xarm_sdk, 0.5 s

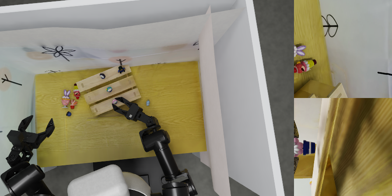R 424 8 87, 53 75 -39, -83 56 -4, 27. L 375 340 236, 79 -21 -58, -24 -97 2, 92. Camera 273 -161 1349, 12 -1 -99, -10 -99 -1
right.set_servo_cartesian([424.2, 8.1, 87.2, -174.8, 66.7, -119.5])
right.set_gripper_position(248)
left.set_servo_cartesian([375.0, 340.4, 235.7, 178.5, -54.8, -12.7])
left.set_gripper_position(850)

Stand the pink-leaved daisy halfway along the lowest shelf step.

right.set_servo_cartesian([425.6, 7.4, 84.3, -176.6, 68.0, -122.1])
right.set_gripper_position(0)
